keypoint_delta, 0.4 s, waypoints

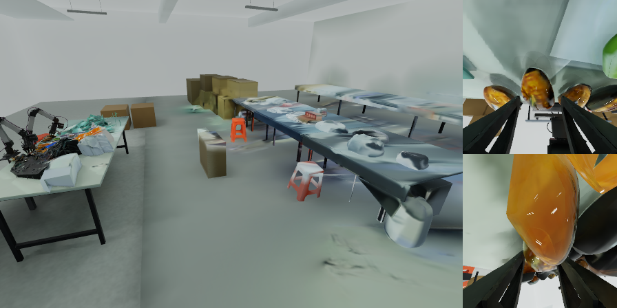R -2350 1027 2423, 29 88 -38, 96 -25 15, 46. L -2529 1014 3007, -40 89 -20, 44 0 -90, 60. Camera 1052, 0 39 92, 100 0 0

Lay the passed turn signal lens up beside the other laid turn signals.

R500455542542491510455514496 L491424427568531565576516558
